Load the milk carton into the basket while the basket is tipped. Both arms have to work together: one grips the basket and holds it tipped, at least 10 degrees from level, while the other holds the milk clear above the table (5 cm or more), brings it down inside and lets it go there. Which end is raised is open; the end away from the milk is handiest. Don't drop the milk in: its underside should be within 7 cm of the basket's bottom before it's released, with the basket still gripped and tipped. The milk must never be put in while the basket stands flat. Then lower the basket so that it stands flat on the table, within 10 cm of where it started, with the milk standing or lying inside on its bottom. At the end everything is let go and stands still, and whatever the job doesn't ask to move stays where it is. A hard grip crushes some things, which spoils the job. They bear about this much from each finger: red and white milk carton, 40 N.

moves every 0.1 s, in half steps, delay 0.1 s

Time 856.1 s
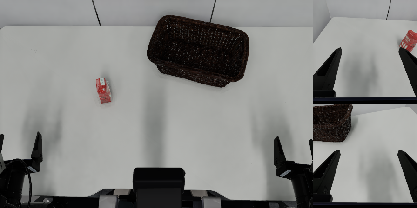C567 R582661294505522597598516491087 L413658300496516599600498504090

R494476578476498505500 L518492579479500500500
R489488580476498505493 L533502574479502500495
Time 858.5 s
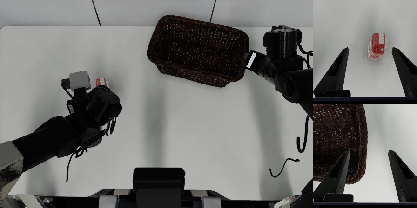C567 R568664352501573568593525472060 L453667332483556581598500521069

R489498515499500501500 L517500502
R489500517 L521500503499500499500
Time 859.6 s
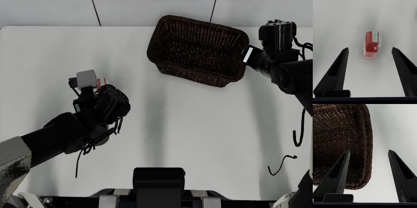C567 R567664356500574567592525471060 L456668333483557580598500521069

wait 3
R502518513 L502516513
R504534522 L501534525500504500500
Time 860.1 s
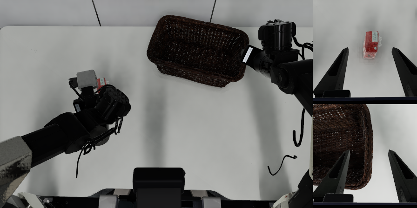C567 R566664356500574567592526471060 L457668333483557581598499521069

R504548528499498499494 L497552533497504503500
R501558525497498500494 L490556534497504503500
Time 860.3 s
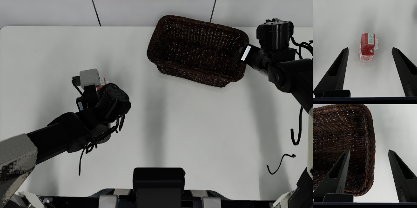C567 R566667359500573568592526472058 L458671336485556581598499519069

R500554524497498500489 L492554533499502501490
R498552520497498500492 L489552530499500501490
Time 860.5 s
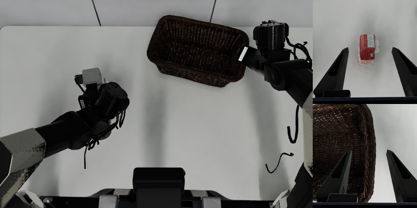C567 R566672361499574568593526472053 L457675339486557581599499517067

R498542514499500499488 L491544524497500503486
R499536510500500500491 L490536520496500502491
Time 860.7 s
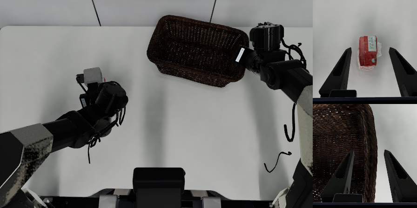C567 R565676363499574567593526473046 L457680342486557581599500517058

R500520506500500500460 L493520510497500500460
R501508501499500499461 L494508503500498500461
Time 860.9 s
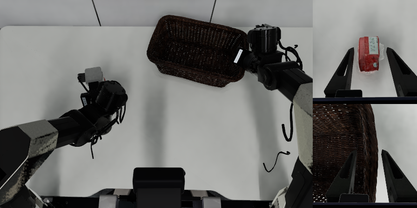C567 R565679364499574567593526473032 L456682344487557581599500516046

R503500500500500500476 L497502500500500500474
R503500500500500500486 L499502501500500500487
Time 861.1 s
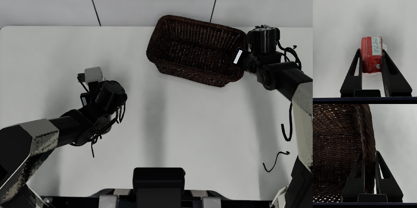C567 R565680364500574567593526472016 L456683344486558581599500517026

R501500499500500500486 L497500500500500500489
R500500500500500500486 L497500500500500500489
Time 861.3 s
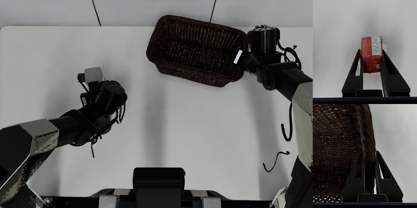C567 R565680364500574567593526472016 L456683344486558581599500517024

L497502500500500500489
R500498500 L497482500
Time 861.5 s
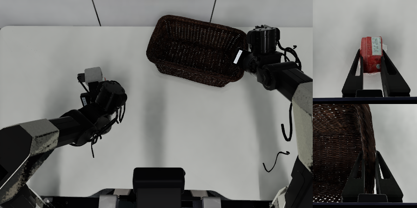C567 R565680364500574567593526472016 L456683344487557581599500517024

L497464500
R499494501500500497490 L501446501501502499490
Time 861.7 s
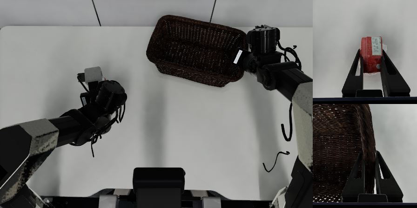C567 R565680364500574567593526472016 L456683343486559580599501516024

R499490501 L507428507505506494490
R490472502495500487490 L515412514505516491490
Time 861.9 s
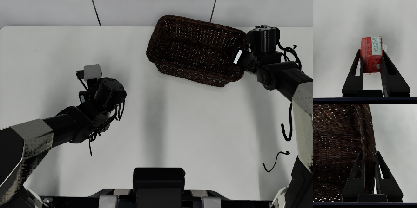C567 R565680364500574567593525472016 L456679343487560579599502515024

R483454504495500479490 L519406518507522490490
R476444508493498475490 L527402524508524488490
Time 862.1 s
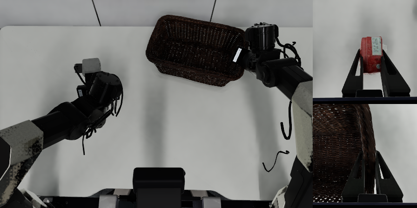C567 R564677364503576565594521471016 L458672344494560580600500508024

R475446510493498475490 L531406526507524487490
R475454510495498479490 L531420526505518488490
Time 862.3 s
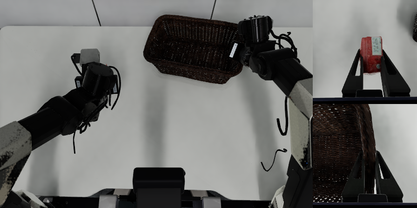C567 R563671365509577564595512471016 L461664346503560580600497499024

R476462508495498482490 L528432526505514491490
R486480506498498490490 L518460516504508496490
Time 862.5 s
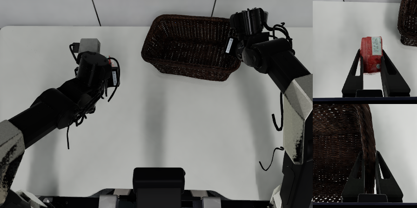C567 R561667366515577562596505471016 L464658348510559580599493492024

R492492503 L506482508
L500496503
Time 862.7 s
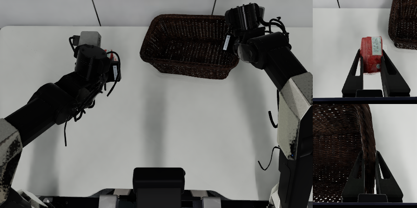C567 R559666366516577562596502472016 L466655350513558580599492490024

L500494503
L501492501
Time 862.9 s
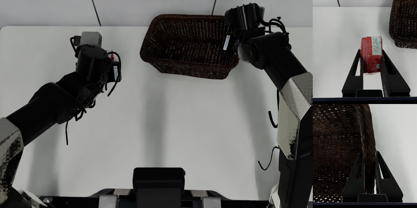C567 R559666366516577562596502472016 L466655350513559580599492490024

L501492501
L501492501
L500492500
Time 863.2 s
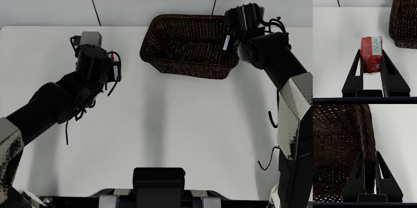C567 R559665366516577562596502472016 L466655350513558580599492490024

L500494500
L500496500
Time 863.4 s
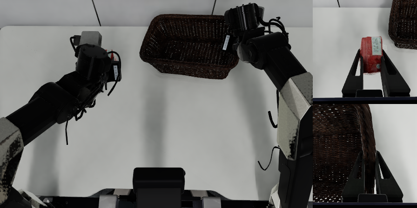C567 R559665366516577562596502472016 L466655350513558580599492490024

hold
hold
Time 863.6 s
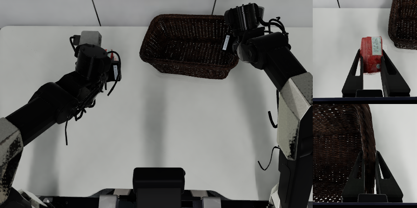C567 R559665366516577562596502472016 L466655350513558581599492490024

hold
L521498519501506499490
L543496536501512496490
L557498550501516493490
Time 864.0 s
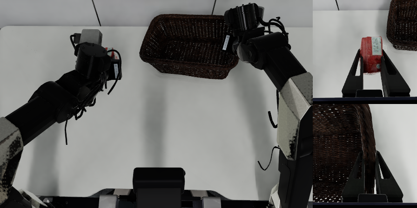C567 R559665366516577562596502472016 L468653352516556581599491487024

L558508553498518496490
L556508554498520496490
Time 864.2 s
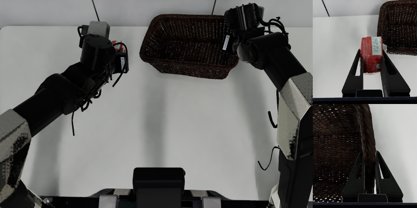C567 R559665366516577562596502472016 L474652356522555580598489481024

L556508554498522493490
L555506553498524493490
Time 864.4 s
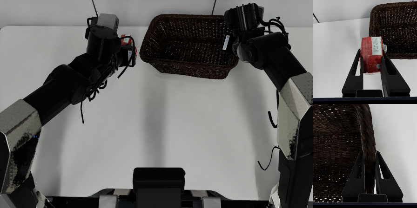C567 R559665366516577562596502472016 L479652361530555578595487473024

L555508553498524493490
L555510553498524493490
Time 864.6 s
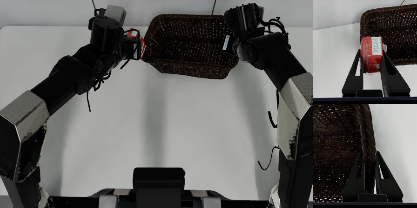C567 R559665366516577562596502472016 L485651366538554575592484465024

L556510554498522493490
L556520551498522496490
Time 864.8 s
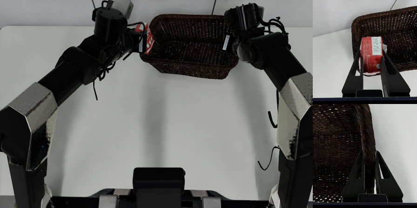C567 R559665366516577562596502472016 L491651370546552572588481457024

L557530550500522494490
L553548540497518494490
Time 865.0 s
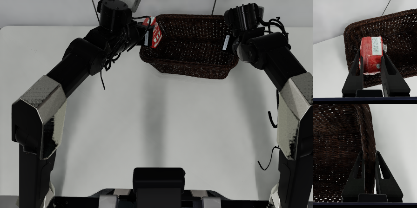C567 R559665366516577562596502472016 L496651375553551568584480450024

L548564533497516497490
L542574522499510499490
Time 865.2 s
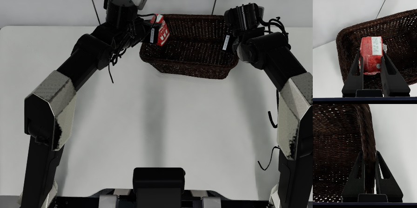C567 R559665366516577562596502472016 L501655378558550565580478445024

L539576514
L533576506
